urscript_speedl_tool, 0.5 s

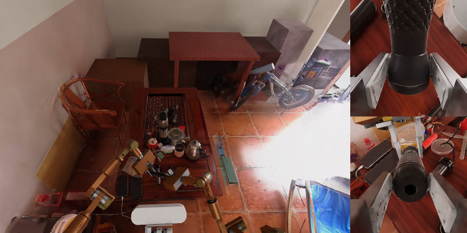R -41 1077 519, -72 56 41, 59 19 78, 29. L -131 1147 574, 49 82 -31, -53 0 -85, 32. Camera 1272, 2 71 70, 100 -3 0

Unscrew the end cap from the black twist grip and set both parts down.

speedl(in_tool([-0.001, 0.001, -0.003, 0.00, 0.00, -1.96]), a=5) # right
rq_move(255) # right
speedl(in_tool([0.000, -0.001, 0.000, 0.00, 0.00, -0.01]), a=5) # left
rq_move(255) # left
